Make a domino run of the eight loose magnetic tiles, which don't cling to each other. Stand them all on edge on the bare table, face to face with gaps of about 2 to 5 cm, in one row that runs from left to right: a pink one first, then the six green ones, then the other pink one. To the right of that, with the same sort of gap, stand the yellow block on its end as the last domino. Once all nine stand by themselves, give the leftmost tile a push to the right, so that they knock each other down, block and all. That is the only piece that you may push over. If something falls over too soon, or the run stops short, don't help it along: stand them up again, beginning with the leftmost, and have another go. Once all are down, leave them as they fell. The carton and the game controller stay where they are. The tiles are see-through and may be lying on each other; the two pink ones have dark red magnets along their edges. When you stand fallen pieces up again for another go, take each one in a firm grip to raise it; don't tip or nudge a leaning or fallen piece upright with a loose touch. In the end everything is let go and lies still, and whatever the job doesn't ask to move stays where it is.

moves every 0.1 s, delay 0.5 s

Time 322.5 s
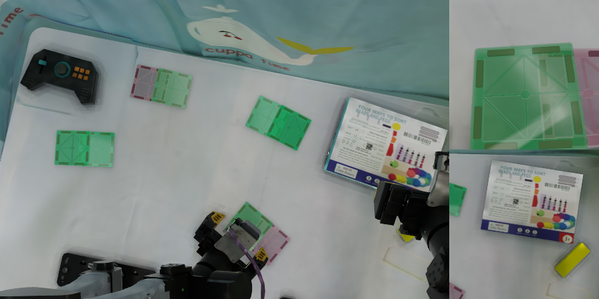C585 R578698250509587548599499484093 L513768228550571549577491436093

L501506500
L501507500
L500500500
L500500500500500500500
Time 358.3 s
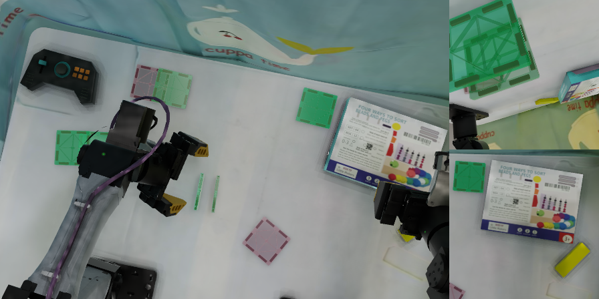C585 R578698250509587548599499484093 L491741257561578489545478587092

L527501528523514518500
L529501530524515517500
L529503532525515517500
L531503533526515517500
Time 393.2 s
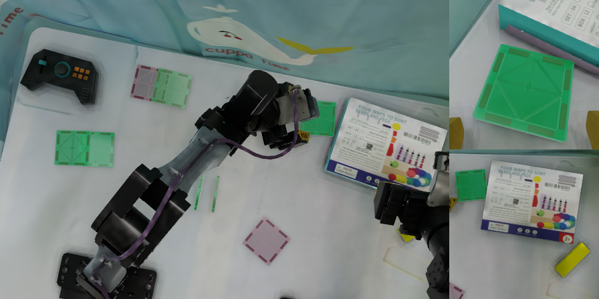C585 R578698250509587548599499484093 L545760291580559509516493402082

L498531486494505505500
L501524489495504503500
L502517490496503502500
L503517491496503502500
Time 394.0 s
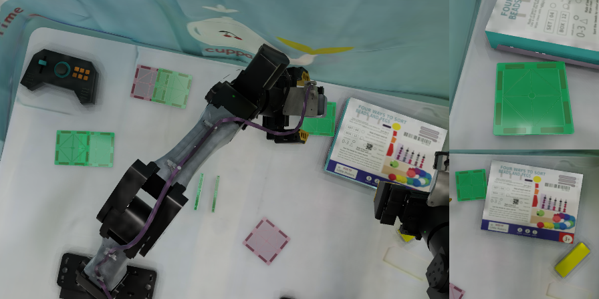C585 R578698250509587548599499484093 L546758291576564497495500400093

L504514492497502501500
L504512492498502501500
L504510492498502500500
L504510492498502500500
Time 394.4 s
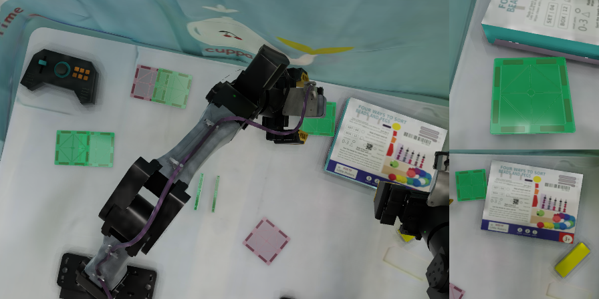C585 R578698250509587548599499484093 L546760291576565496495500400093

L504510492498502501500
L503511491497502501500
L503511491497502501500
L503511491497502501500
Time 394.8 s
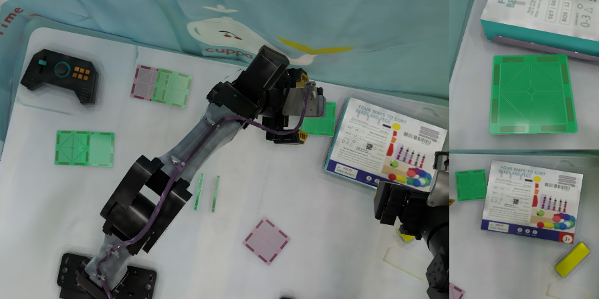C585 R578698250509587548599499484093 L546761291576565496495499400093

L503511491497502501500
L503511491497502501500
L503510491497502501500
L502507493
L501504495
L500502497
L500502498
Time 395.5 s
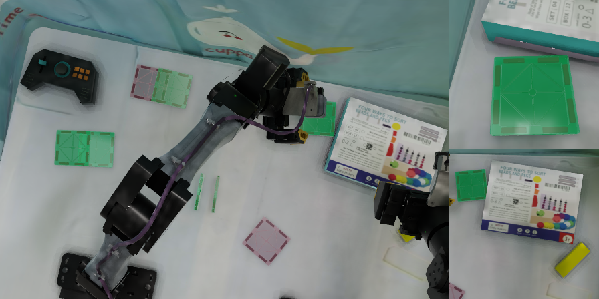C585 R578698250509587548599499484093 L546761291576565496495499400093

L500502498
L500502498
L500502498
L500501498
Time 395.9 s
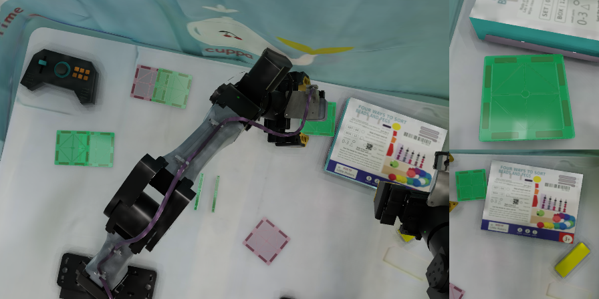C585 R578698250509587548599499484093 L547763289576565494494498400093

L500501498
L500501498
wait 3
L501504498
L502506498
L503508498
L503509498
L503509499
L503508499
L503508500
L504509500
L503509500
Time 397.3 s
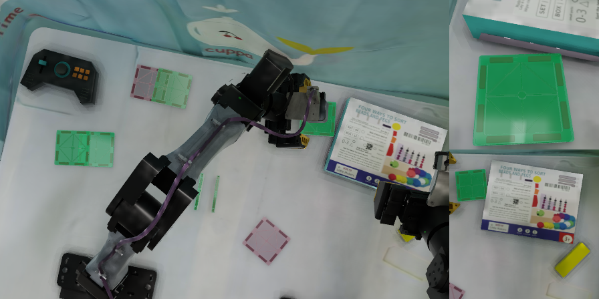C585 R578698250509587548599499484093 L547764289575565493493497400093

L503509500
L504508501
L503508501
L502508501
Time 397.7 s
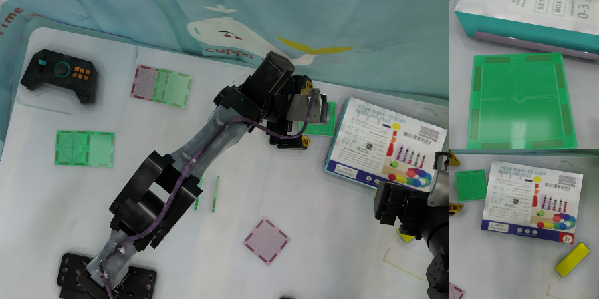C585 R578698250509587548599499484093 L549767288575565492492498400093

L501507502
L500507502
L500508502
L499509501
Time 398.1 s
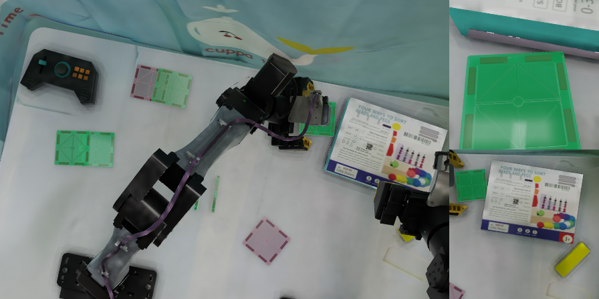C585 R578698250509587548599499484093 L550769288576565492491498400093

L499510501
L498512500
L497514500
L497516499
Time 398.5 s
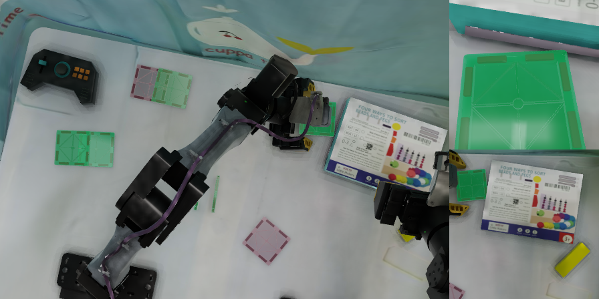C585 R578698250509587548599499484093 L550771288576565492491498400093

L500500500500500500500
L500500500
hold
hold
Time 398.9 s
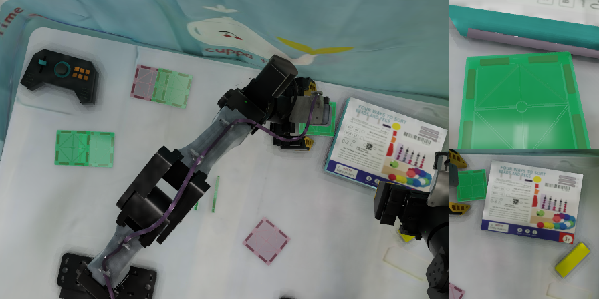C585 R578698250509587548599499484093 L551771289577563493491499400093

L499501500500500501469
L499501500500500500469
L499501500500500500485
L499501500500500501489
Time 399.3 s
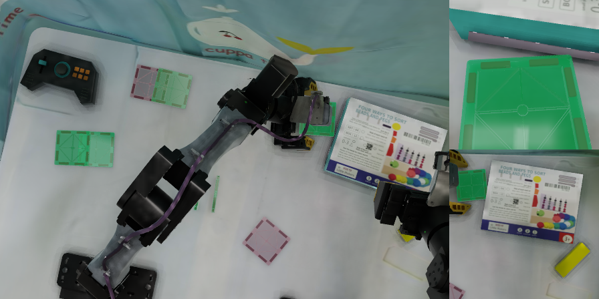C585 R578698250509587548599499484093 L551771289578563492491499400093

L499501500500500501489
L499501500500500500489
L499494500
L498487499
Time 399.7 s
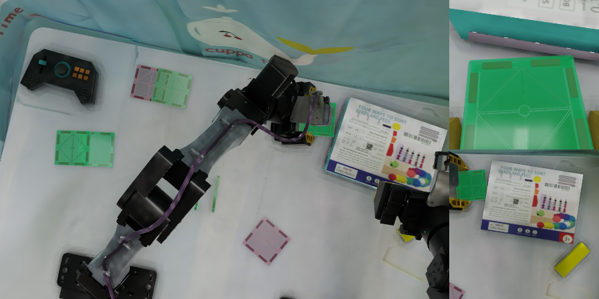C585 R578698250509587548599499484093 L551771289578563492491499400074

L497480499
L495475498
L492469497500495501490
L490464496500491502490
L487460497500483502490
L488457501501476503490
L488458504502471503490
L488458509504469503490
L486460510504467503490
L483461512504466503490
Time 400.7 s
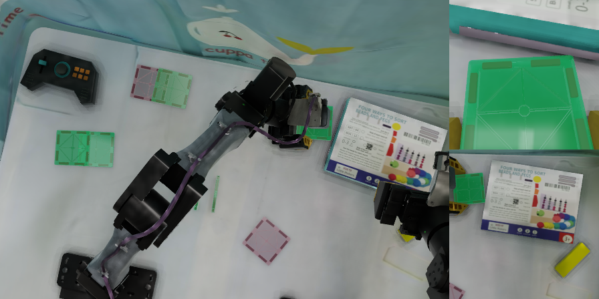C585 R578698250509587548599499484093 L549769286576564492494495400074

L481462511504465503490
L479462511503465503490
L475464509502465503490
L471466506501465504490
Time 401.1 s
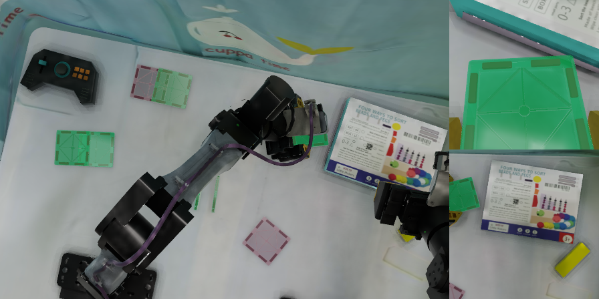C585 R578698250509587548599499484093 L545763281570571507518492402074

L467470503499465505490
L465472501498465506490
L463474499497465506490
L460475498496465506490
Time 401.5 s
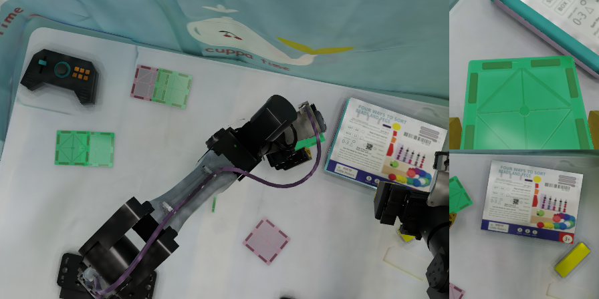C585 R578698250509587548599499484093 L541758280562575524544493410074

L459475497496466506490
L458473497496466506490
L459471496496466505490
L460468497496466504490
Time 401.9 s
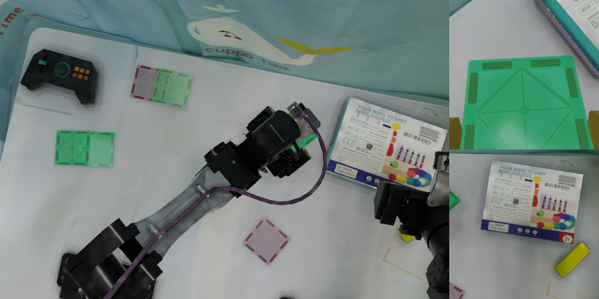C585 R578698250509587548599499484093 L536754278551579534564491423074

L462465497497467503490
L461465496496467502490
L460467494496468502490
L459469493495468502490
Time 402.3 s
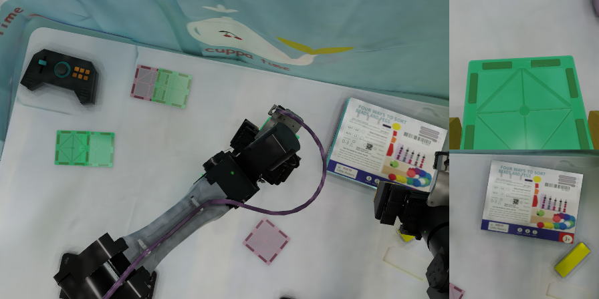C585 R578698250509587548599499484093 L525753273532588536584491447074

L458470493494469502490
L458471494494469501490
L458472493493469500490
L458473493492469499490
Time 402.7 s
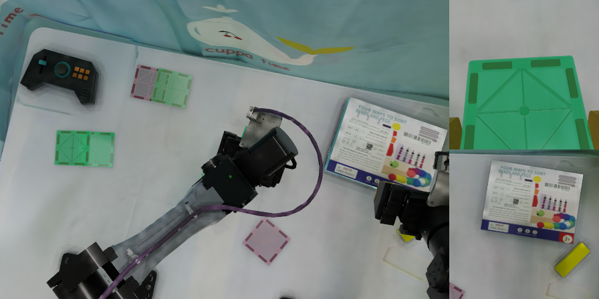C585 R578698250509587548599499484093 L518750269519592533596490472074

L461474491491470497490
L462475489490471496490
L464477488489472495490
L464479486489472494490
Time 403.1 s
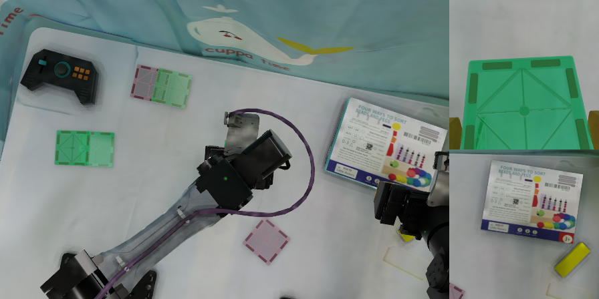C585 R578698250509587548599499484093 L509748265509596526600491498074

L466481485488473493490
L466485483488473493490
L466489481487474493490
L467492480486475492490
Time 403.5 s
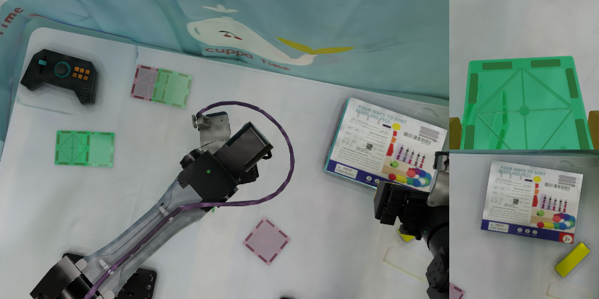C585 R578698250509587548599499484093 L501745263507598516596490525074

L470493481487475491490
L473494481487476489490
L477495481488476488490
L480495483488477487490
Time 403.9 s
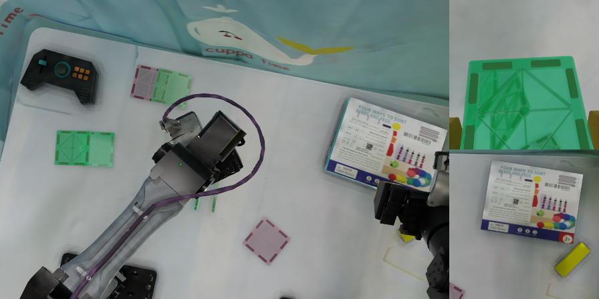C585 R578698250509587548599499484093 L494742261513599506586486549074

L483496485490477486490
L486497488491477484490
L489499490493478483490
L493500493494478482490
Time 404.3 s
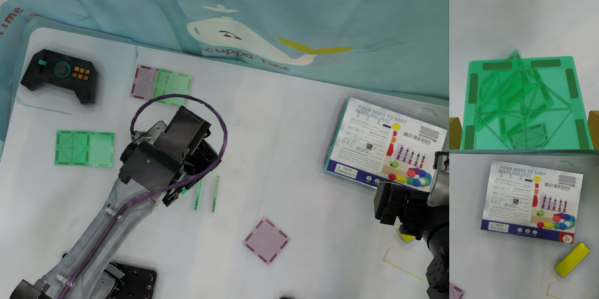C585 R578698250509587548599499484093 L487743258524597497571485569074

L496501495496479481490
L498502497497479480490
L500504499499481482490
L502504501500484485490
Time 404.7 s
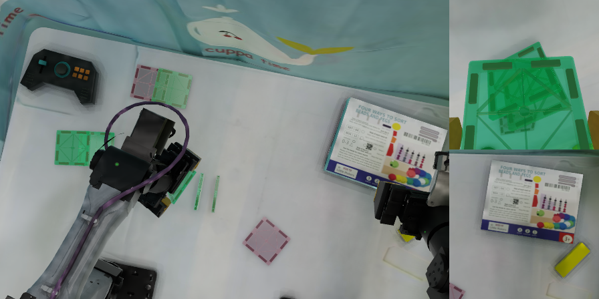C585 R578698250509587548599499484093 L482745254538592492551486585074

L503500503502489489490
L503499505500493494490
L501499505499495497490
L500502503497496499490
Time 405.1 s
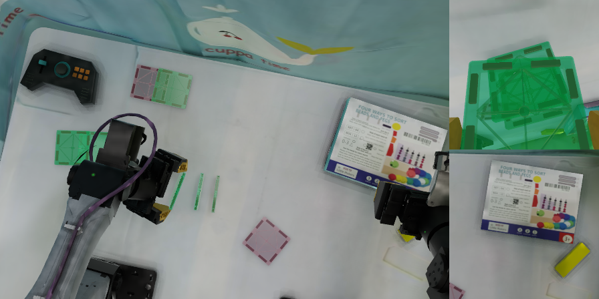C585 R578698250509587548599499484093 L480749252553585494533486593074

L499504501496496500490
L498505500495497500490
L498505499495497500490
L498506498494497501490
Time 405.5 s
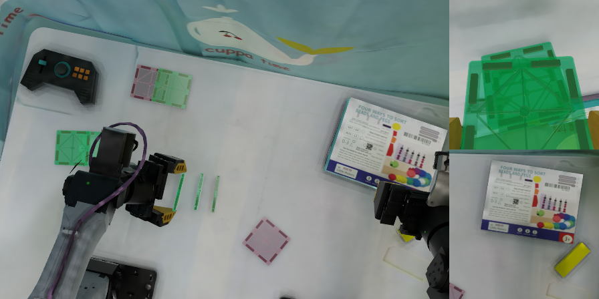C585 R578698250509587548599499484093 L481752252562579498523485596074

L498502498496497501490
L498500499498497500490
L498498499
L497498499
